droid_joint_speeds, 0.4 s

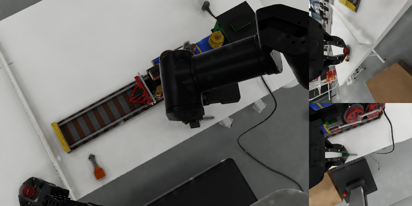R joints -68 -20 108 -78 109 -67 -2, 315 -160 16, -16 -11 -98, -91 40 10, 13. L joints -54 40 -127 -91 -64 60 -64, 382 346 24, 51 49 -71, -68 73 3, 30. Camera 216 34 1101, 18 -11 -98, -52 -86 0

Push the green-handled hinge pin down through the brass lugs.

[-0.18, -0.45, -0.24, -0.67, -0.28, -0.08, 0.31, 1.00, -0.23, 0.31, 0.08, -0.56, 0.05, -0.06, -0.02, 1.00]
